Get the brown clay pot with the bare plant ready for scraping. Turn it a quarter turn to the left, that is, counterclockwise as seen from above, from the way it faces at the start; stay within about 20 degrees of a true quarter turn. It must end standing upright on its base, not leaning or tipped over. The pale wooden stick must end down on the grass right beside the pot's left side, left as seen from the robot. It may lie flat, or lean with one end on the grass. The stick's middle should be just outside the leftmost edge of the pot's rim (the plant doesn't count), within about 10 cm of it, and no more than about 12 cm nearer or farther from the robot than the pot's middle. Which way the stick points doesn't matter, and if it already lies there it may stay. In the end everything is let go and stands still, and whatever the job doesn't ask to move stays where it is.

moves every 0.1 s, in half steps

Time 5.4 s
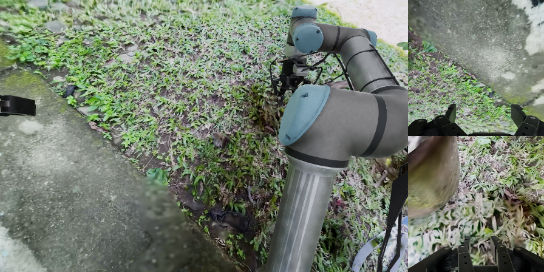C562 R578722401500590456400500499036 L407624328499589547400499500087

R502522493
R501514497
R502508499
R502506499
hold
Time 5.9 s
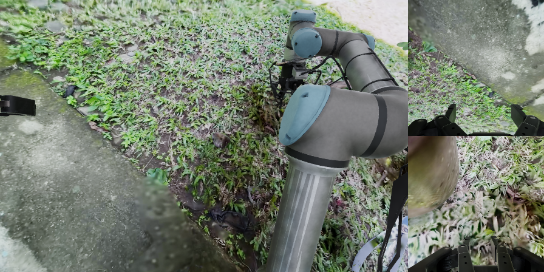C562 R578725400501590456400500499036 L407624328499589547400499500087

hold
R502500499500502500464
R502500499500502500464
R502500499500502500464
hold
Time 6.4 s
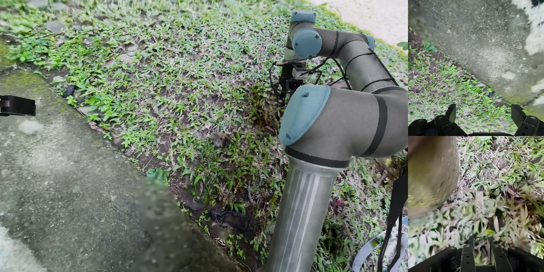C562 R578725400500590456400500499020 L407624328499589547400499500087

R500500500500500500476
R500500500500500500483
R500500500500500500483
R500498500500500500483
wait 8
R500486500
R500474500
R501456502
R501440502
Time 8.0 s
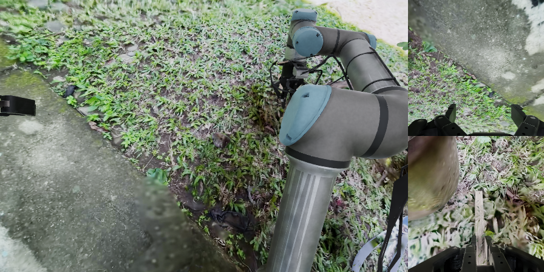C562 R578723400500590456400500500017 L407624328499589547400499500087

R501440502
R501444502
R501460502
R501474502
R501484502
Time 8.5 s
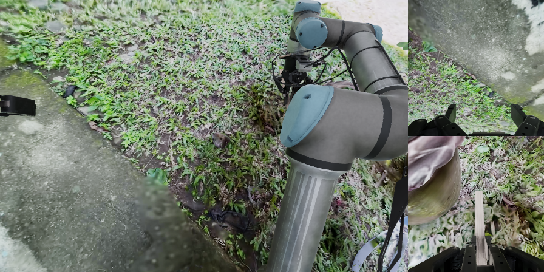C562 R578716400500590456400500500017 L407624328499589547400499500087

R500490500
R500494500
hold
hold
hold
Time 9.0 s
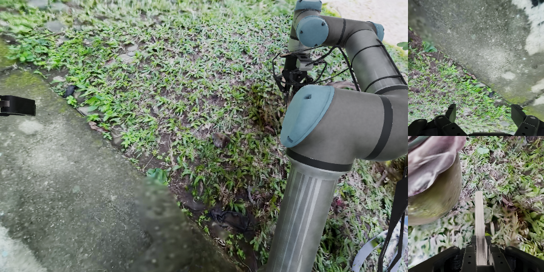C562 R578714400500590456400500500017 L407624328499589547400499500087

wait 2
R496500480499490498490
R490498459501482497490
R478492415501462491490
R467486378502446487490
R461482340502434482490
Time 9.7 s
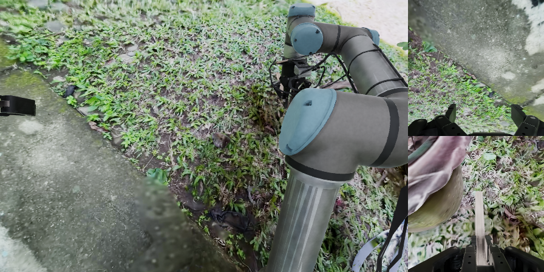C562 R576714391509590457401503486017 L407624328499589547400499500087

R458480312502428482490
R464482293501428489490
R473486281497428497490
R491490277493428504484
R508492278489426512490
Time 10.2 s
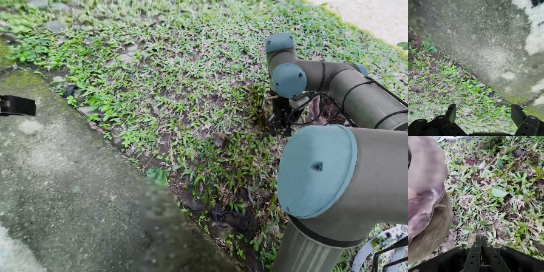C562 R571711365526589464411508454004 L407624328499589547400499500087

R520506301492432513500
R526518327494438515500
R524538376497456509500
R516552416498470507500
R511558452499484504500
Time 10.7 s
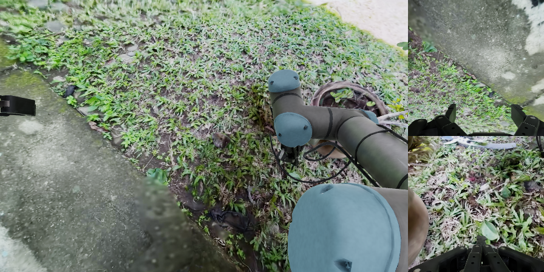C562 R574713339531590470429501429000 L407624328499589547400499500087

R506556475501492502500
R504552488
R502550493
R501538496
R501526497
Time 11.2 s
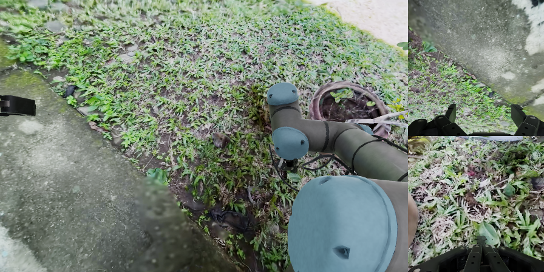C562 R575721336531591472432500427000 L407624328499589547400499500087

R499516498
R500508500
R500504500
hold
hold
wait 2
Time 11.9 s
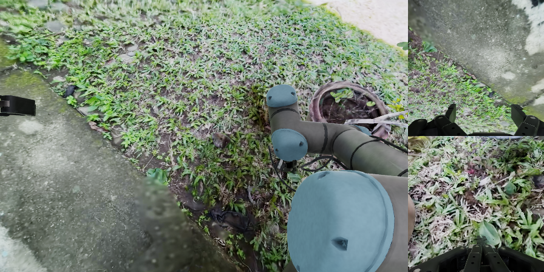C562 R575723336531591471432500427000 L407624328499589547400499500087

R496480508497500499514
R494460513497502499509
R476448554496510495519
R462440593497518492519
R457438641499530492517
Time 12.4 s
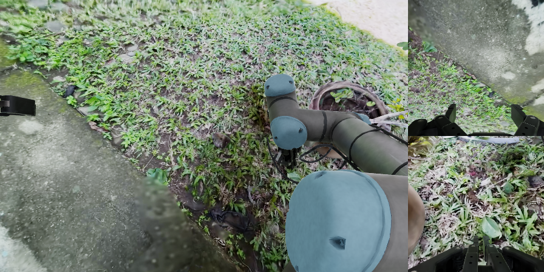C562 R573717341532590469429500429014 L407624328499589547400499500087

R455442673501538496518
R465446697500550500520
R476450711499556504518
R484456714499560504520
R491460716499562504518
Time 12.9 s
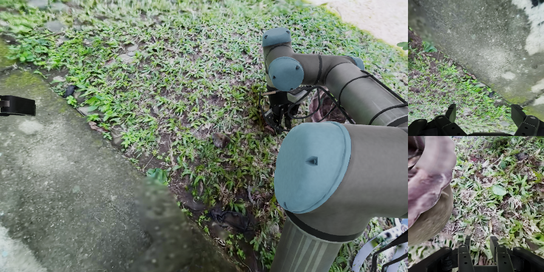C562 R568709371523589462414500449036 L407624328499589547400499500087

R497466691501556502510
R501470666501550502509
R505490614503536501500
R507510571502526499500
R506514538502516499500
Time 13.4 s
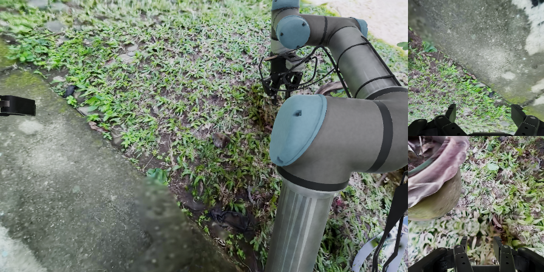C562 R568706393513590458405500470046 L407624328499589547400499500087

R504514518500510500500
R503510508
R501506504
hold
hold
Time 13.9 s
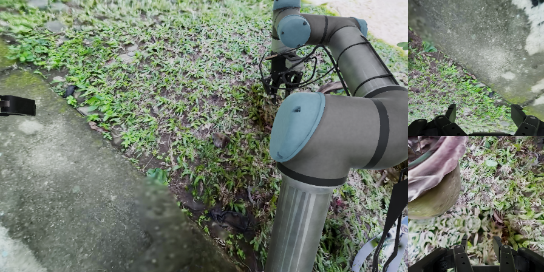C562 R569708394512590457404500473046 L407624328499589547400499500087

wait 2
R504518492
R507534483
R513560470500498500490
R516578459500498500490
R516580459502498499490
R516576459
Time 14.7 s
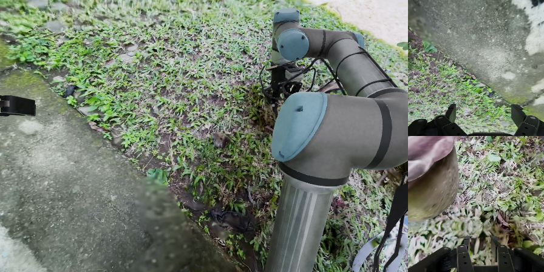C562 R570716391512590457404500473038 L407624328499589547400499500087

R511560469
R508544478
R504530488
R502520493
R501512497
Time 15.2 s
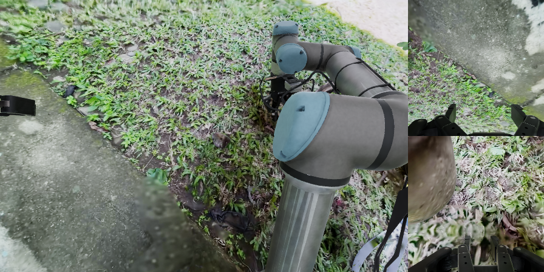C562 R571724387512590458404500473036 L407624328499589547400499500087

R501508497
R501506497
R501504497
hold
R500502500498500501464
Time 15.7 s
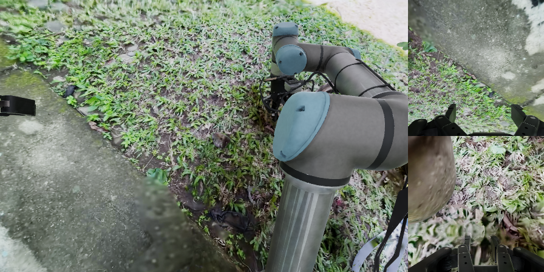C562 R571725387512590458404500473036 L407624328499589547400499500087

R500500500500500500464
R500500500500500500464
hold
R500498500500500500476
R500496500500500500483
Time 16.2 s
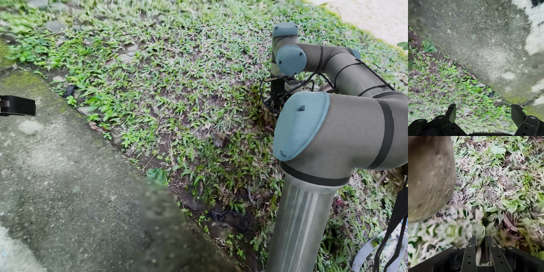C562 R571725387512590458404500473017 L407624328499589547400499500087

R500496500500500500483
R500498500500500500483
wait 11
R501484502
R501472502
R500454500
R500440500
R500442500
R500448500
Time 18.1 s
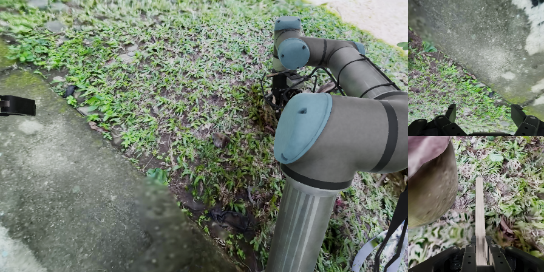C562 R571719387512590458404500473017 L407624328499589547400499500087

R500462500
R500476500
R500486500
R500494500
hold
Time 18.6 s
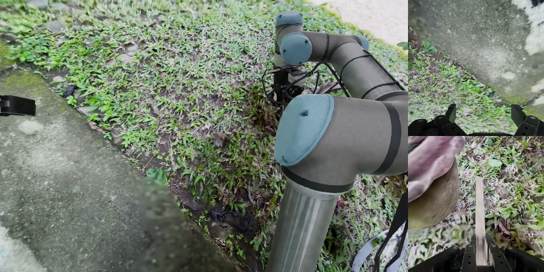C562 R571715387512590458404500473017 L407624328499589547400499500087

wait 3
R497498478500494500490
R494496458500488500490
R490494419499480498490
R483490387499472498490
R481488363499470498490
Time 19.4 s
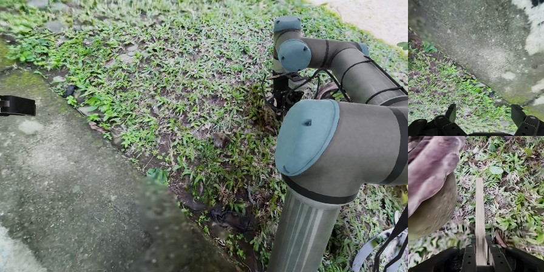C562 R571714379515590459406501466017 L407624328499589547400499500087

R479486349500468500490
R480486340500468500490
R483486337500468500490
R486496346501470502490
R488506356501474502490
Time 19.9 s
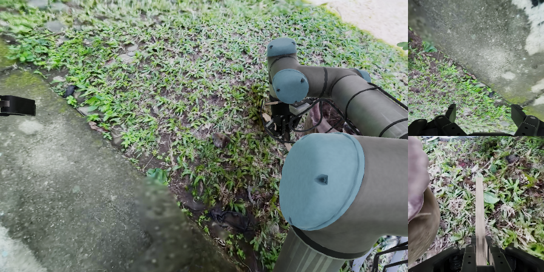C562 R568711358521590462412501453017 L407624328499589547400499500087

R491528391501480502490
R493548424498486501490
R495556453498492501490
R497558473
R497554486
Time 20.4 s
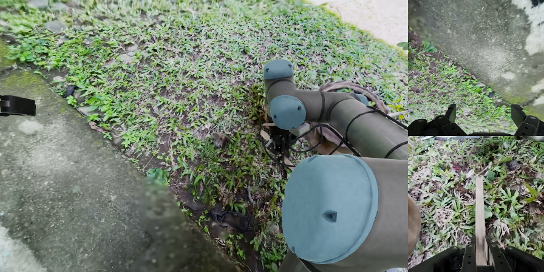C562 R567717345524590464416500446017 L407624328499589547400499500087

R499554492
R498540494
R499528496
R499518496
R499512496
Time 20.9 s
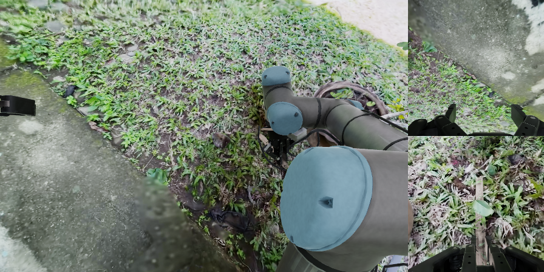C562 R567722345524590463416500445017 L407624328499589547400499500087

R499508498
R499506498
hold
hold
hold
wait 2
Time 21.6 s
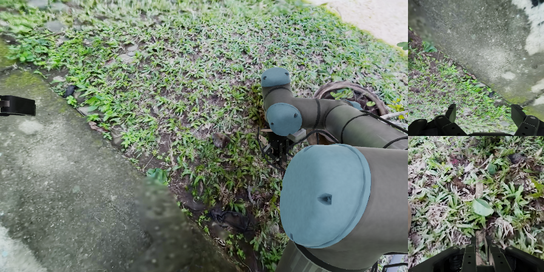C562 R567723344524590463416500445017 L407624328499589547400499500087

R500498500500500500519
R500498500500500500519
R500498500500500500519
R500498500500500500519
R494482508502500499513
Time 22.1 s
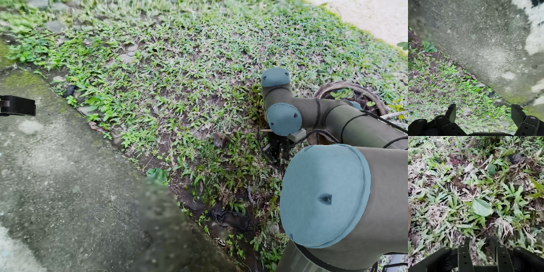C562 R567723344524590463416499445036 L407624328499589547400499500087

R490466514
R484438527
R479414537502502499500
R480382553507514502500
R481356568511528502500
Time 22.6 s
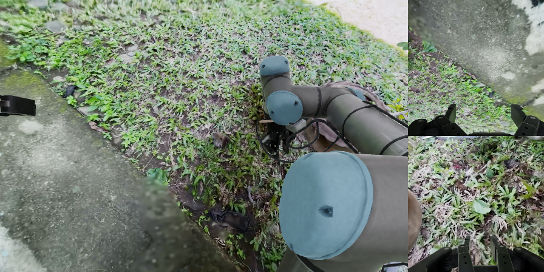C562 R565713348523590463416500446036 L407624328499589547400499500087

R492336583523552505507
R504324594534572506507
R523320600540590506515
R539320603544600506515
R570332601544606504517
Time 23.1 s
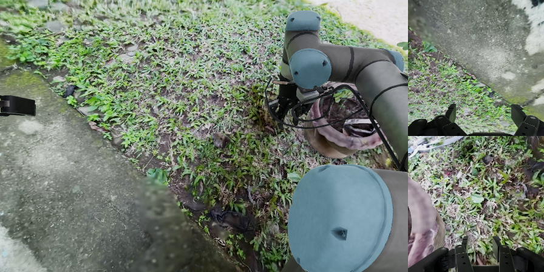C562 R566688362509596473402504481046 L407624328499589547400499500087

R598344598543610502515
R617364598542608501516
R630380598544608498515
R620402588537594496509
R609420579530582496507
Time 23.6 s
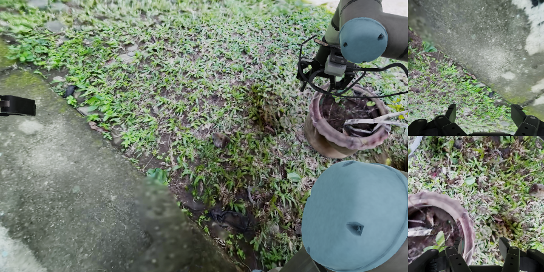C562 R582669377499600492407502536065 L407624328499589547400499500087

R584468560522560497500
R564510546514544497500
R542540530508528497500
R527556518504518499500
R516548509502510499500
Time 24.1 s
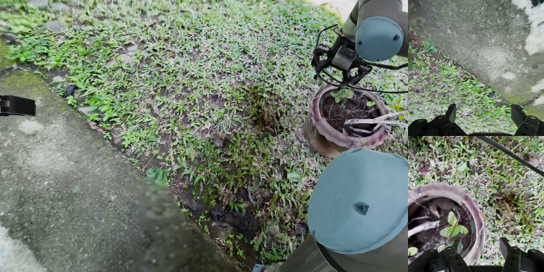C562 R591669383500600500417500556066 L407624328499589547400499500087

R508534506
R505520503
R503512501
R502506499
R502504499
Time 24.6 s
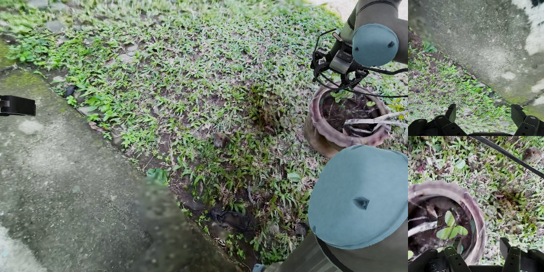C562 R591672384500600500418500557066 L407624328499589547400499500087

hold
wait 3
R503520501
R503538501
R503566503
R503588503
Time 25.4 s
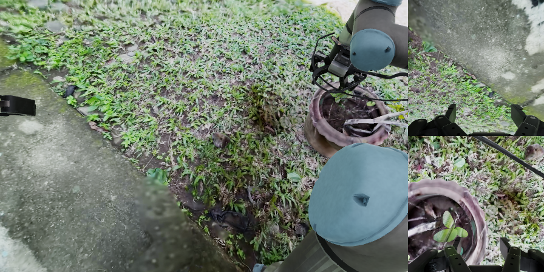C562 R592675384500600500418500558066 L407624328499589547400499500087

R503592501
R501590502
R500576500500498500482
R500562500500498500482
R500542500500498500482
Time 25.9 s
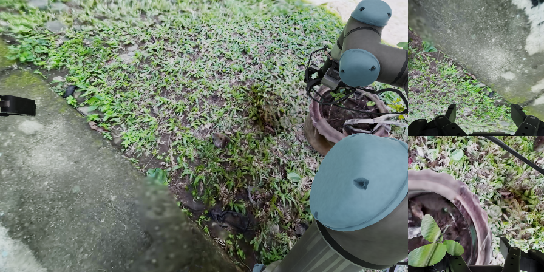C562 R592689384500600500418500558060 L407624328499589547400499500087

R500526500
R500514500500500500494
R500508500
hold
hold
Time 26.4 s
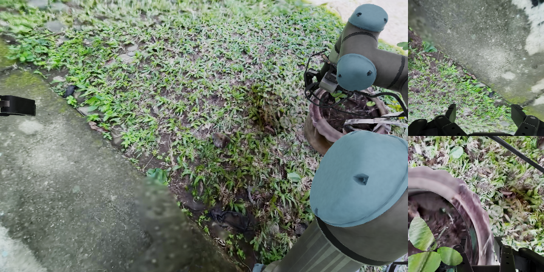C562 R592692384500600500418500557048 L407624328499589547400499500087

hold
R498498501500500500460
R498498501500500500460
R498498501500500500460
hold
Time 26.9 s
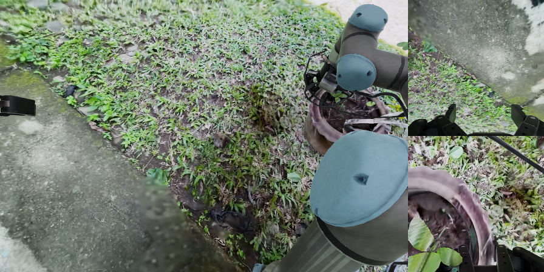C562 R592692384500600500418500558031 L407624328499589547400499500087

R498498501500500500465
R496498501500500500472
R496498501500500500472
R498498501500500500472
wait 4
R496498501
R496498501
R496498501
R496498501
R496498501
R496498501
R496498501
R496498501
R496498501
R496498501
R496498501
R496498501
R496498501
R499492498502498506490
R505486496505498509490
R508482493506498511490
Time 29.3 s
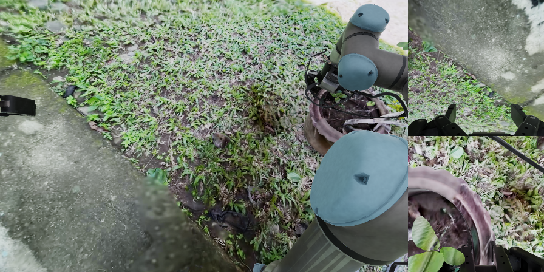C562 R593692384499600500418499557028 L407624328499589547400499500087

R511476490508500512490
R508478487508496510490
R501482485506492506490
R492486477503482503490
R484490472503474501490
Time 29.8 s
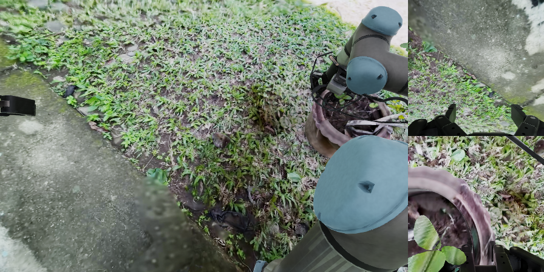C562 R593690382494600503417494555028 L407624328499589547400499500087

R476492460503464501490
R471492451502458499490
R468492443502452499490
R469492439502448499490
R472492436502446499490
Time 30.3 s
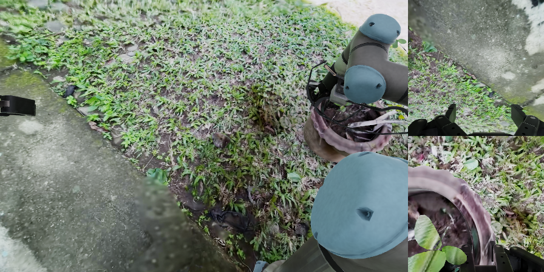C562 R589690374493600502407493535028 L407624328499589547400499500087

R473492433502444499490
R476492430502444499490
R480492429502444499490
R485492429502444499490
R491492429502444499490
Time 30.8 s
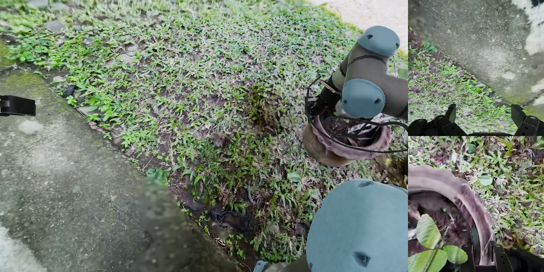C562 R586690364493600500401493510028 L407624328499589547400499500087

R495492428502444499490
R499492429502444499490
R503492427502444499490
R507492428503446501490
R512492428503446501490
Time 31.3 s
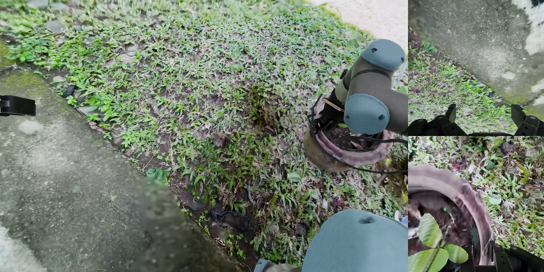C562 R586690352493600498403493478028 L407624328499589547400499500087

R516492429503446501490
R521492430502444499490
R523494431502444499490
R528494434502444499490
R533494434502444499490
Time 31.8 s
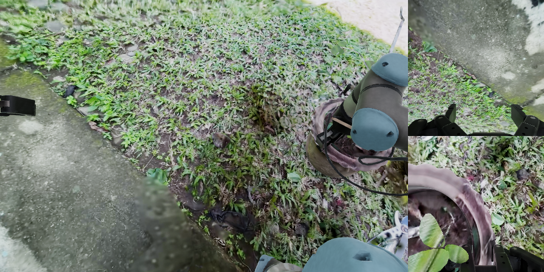C562 R589689341494600496413493451028 L407624328499589547400499500087

R536494437500444500490
R540494438500444500490
R543494441500444500490
R546494442502444499490
R544494449502450499490
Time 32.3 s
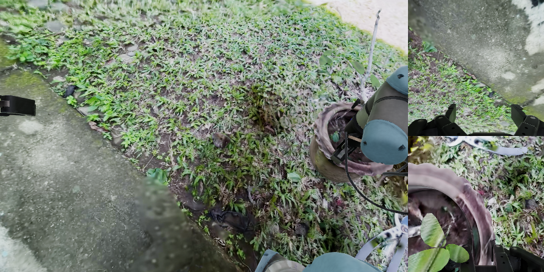C562 R595689332495600494431492428028 L407624328499589547400499500087

R542494456502454499490
R537494464502462499490
R531494473500468500490
R519498481502478499490
R510500486504486499490
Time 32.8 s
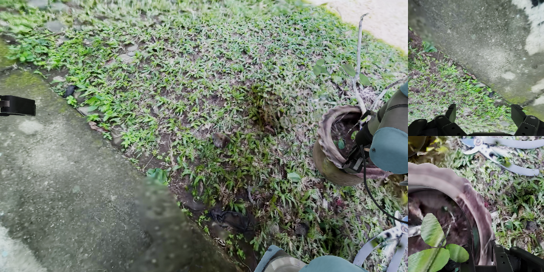C562 R600689327496600494445493417028 L407624328499589547400499500087

R503502491505492496490
R499504492505496496490
R497504492505498496490
R496504493505500496490
R496502495505500496532
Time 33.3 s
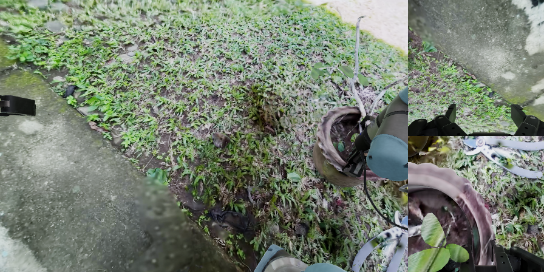C562 R600690325498600496447495415028 L407624328499589547400499500087

R496502495506500498532
R499500496504500499532
R499498498504500499532
R500498500502500499526
R500498500502500499512
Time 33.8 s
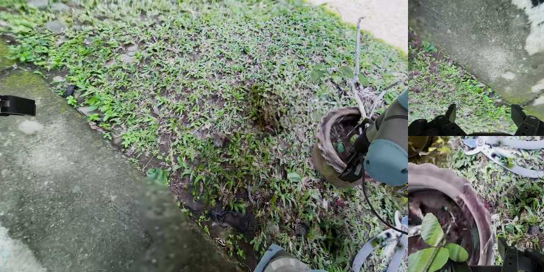C562 R600691325498600498447497415060 L407624328499589547400499500087

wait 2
R500476500
R500454500
R500414500500500500528
R501380502500500500528
R500356500500500500528
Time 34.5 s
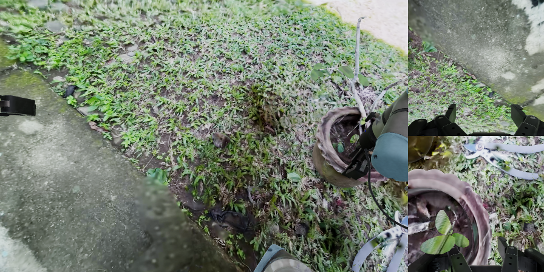C562 R600682325498600498447497415066 L407624328499589547400499500087

R500342500500500500528
R500358500500500500515
R499378498
R499416498
R499446498
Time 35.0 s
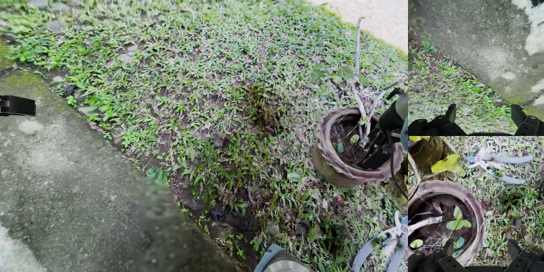C562 R600664325498600498447497415088 L407624328499589547400499500087

R500470500
R500484500
R500492500
hold
hold
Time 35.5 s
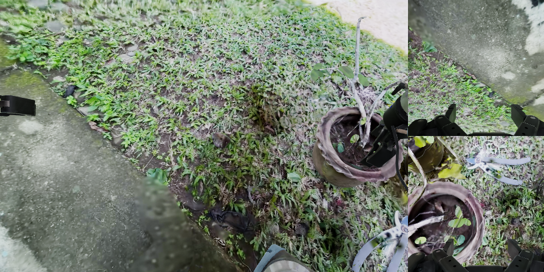C562 R600660325498600498447497415087 L407624328499589547400499500087

hold
hold
hold
hold
hold
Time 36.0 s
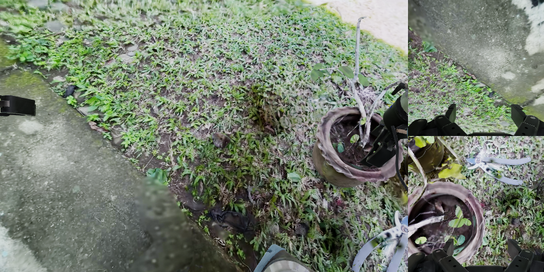C562 R600660325498600498447498415087 L407624328499589547400499500087

hold
hold
hold
hold
hold
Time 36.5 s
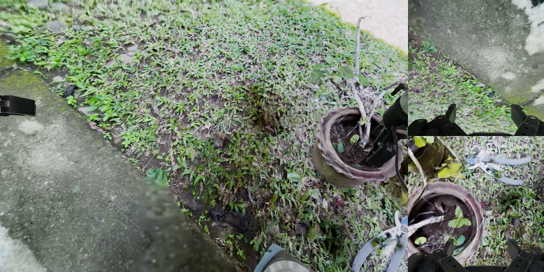C562 R600660325498600498447497415087 L407624328499589547400499500087

done
